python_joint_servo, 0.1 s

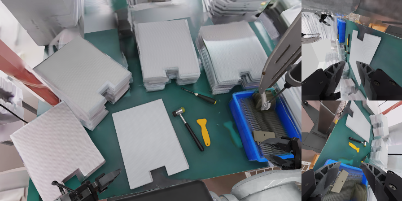R joints -107 49 1 -121 -32 -20 -68, 110 -413 162, 51 46 -73, 73 23 65, 57. L joints 27 15 45 -133 70 -6 30, 151 110 106, 40 -85 -34, -14 32 -94, 30. Camera 97 0 790, 40 -9 -91, -21 -98 0
right.servo_j([-1.866, 0.863, 0.019, -2.115, -0.554, -0.356, -1.181])
right.gripper.move(0.057)
left.servo_j([0.477, 0.268, 0.791, -2.329, 1.214, -0.103, 0.529])
left.gripper.move(0.030)

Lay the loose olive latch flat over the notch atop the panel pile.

right.gripper.move(0.058)
left.servo_j([0.478, 0.273, 0.790, -2.323, 1.215, -0.110, 0.539])
